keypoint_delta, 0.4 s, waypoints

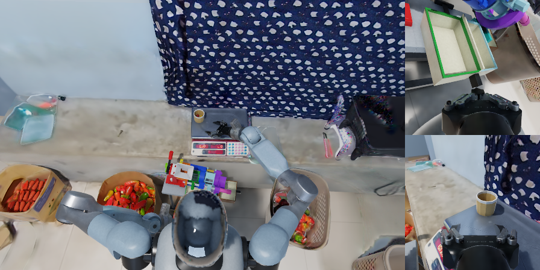R 41 1191 782, -68 52 51, 61 1 80, 79. L -40 1399 310, 69 68 23, 70 -57 -44, 0. Camera 1334, 0 85 52, 100 0 0

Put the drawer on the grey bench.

R493496521495498497500499505 L499502500500500497500500496
